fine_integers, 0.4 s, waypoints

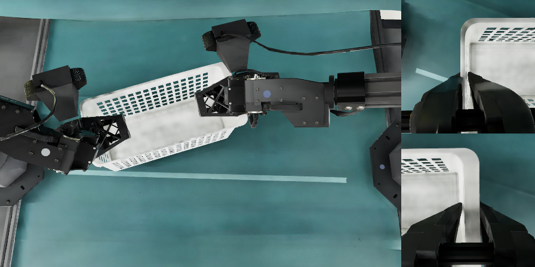R 118 -44 148, 40 12 -91, 29 -96 0, 18. L 27 227 153, 40 14 -91, 33 -94 1, 3. Camera -164 5 810, 29 2 -96, 2 -100 -1
11765,-4394,14825,-29772,-4431,-6452,1788,2730,22666,15289,-29587,-5097,-6591,284

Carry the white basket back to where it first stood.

4583,-4263,15227,-29662,-4718,-6552,0,-4461,22823,15180,-29601,-4811,-6526,0
